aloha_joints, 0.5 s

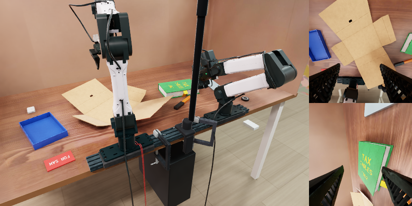R joints 9 34 10 -9 18 98, 252 -265 107, 83 -19 -52, -52 5 -85, 79. L joints -13 93 101 -89 -3 -13, 302 200 249, 17 1 -99, 4 -100 -1, 88. Camera -592 453 565, 76 -42 -49, -48 -88 0
[-0.222, 1.623, 1.755, -1.545, -0.060, -0.233, 1.00, 0.150, 0.596, 0.181, -0.157, 0.308, 1.703, 0.90]

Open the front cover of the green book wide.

[-0.222, 1.623, 1.756, -1.546, -0.060, -0.233, 1.00, 0.103, 0.852, 0.047, 0.266, 0.224, 1.713, 0.91]
